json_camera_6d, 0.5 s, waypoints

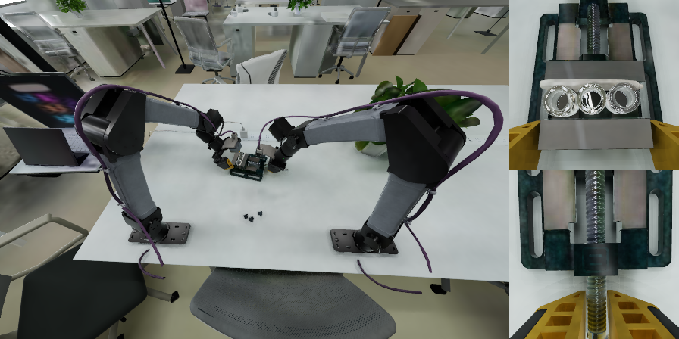R 70 -12 636, -37 44 82, 25 -80 54, 13. L -91 -49 654, 64 56 54, -26 81 -53, 80. Camera 554, -2 -55 -83
{"right": {"position": [0.070, -0.012, 0.636], "rotation": [-0.892, -0.410, -0.188, 0.254, -0.801, 0.542], "gripper": 0.013}, "left": {"position": [-0.091, -0.049, 0.654], "rotation": [0.728, -0.200, -0.656, -0.258, 0.807, -0.532], "gripper": 0.080}}

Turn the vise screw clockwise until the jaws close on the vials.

{"right": {"position": [0.066, -0.020, 0.635], "rotation": [-0.866, -0.489, -0.107, 0.223, -0.568, 0.792], "gripper": 0.000}, "left": {"position": [-0.091, -0.049, 0.654], "rotation": [0.728, -0.200, -0.656, -0.258, 0.807, -0.532], "gripper": 0.070}}
